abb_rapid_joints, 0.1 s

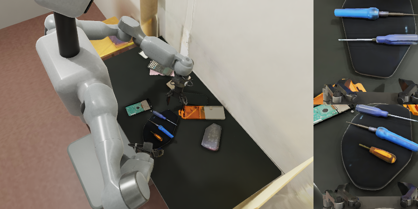R joints -1 -15 -103 124 37 4 0, 178 -278 48, 39 44 -81, 75 -66 1, 89. L joints -5 -87 63 -59 4 -13 72, 416 -133 55, -29 -23 -93, -41 91 -9, 89. Camera -59 -719 1286, 27 45 -85, 86 -52 0
T_ROB_R: MoveAbsJ [-1.0,-15.2,-102.9,124.1,36.7,4.2,0.2], vmax, fine, tool0;
T_ROB_R: g_MoveTo 88.7;
T_ROB_L: MoveAbsJ [-5.1,-87.3,63.0,-58.8,3.8,-13.3,72.4], vmax, fine, tool0;
T_ROB_L: g_MoveTo 89.4;

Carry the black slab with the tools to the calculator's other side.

T_ROB_R: MoveAbsJ [-0.6,-9.7,-105.7,121.3,38.5,5.6,3.9], vmax, fine, tool0;
T_ROB_R: g_MoveTo 89.3;
T_ROB_L: MoveAbsJ [-4.6,-88.6,66.5,-56.8,3.2,-14.3,69.2], vmax, fine, tool0;
